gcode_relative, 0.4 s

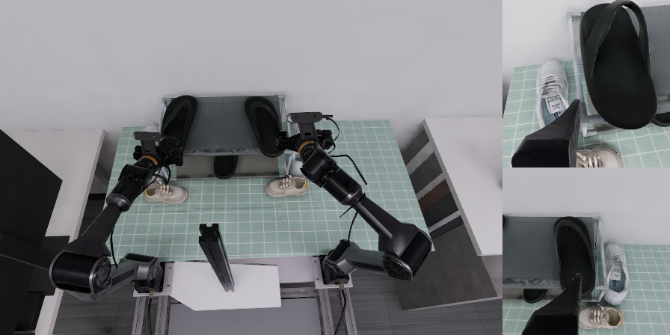R 310 -181 365, 81 0 -58, 0 -100 0, 98. L 350 241 239, 78 -12 -61, -15 -99 1, 100. Camera -187 -15 1040, 50 -3 -87, -4 -100 1

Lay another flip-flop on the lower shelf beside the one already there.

T1 G91 G1 X0.0 Y0.0 Z0.0 A0.0 B0.0 C0.0 S99.8
T2 G91 G1 X16.6 Y-5.7 Z-10.0 A1.2 B0.2 C0.4 S99.8
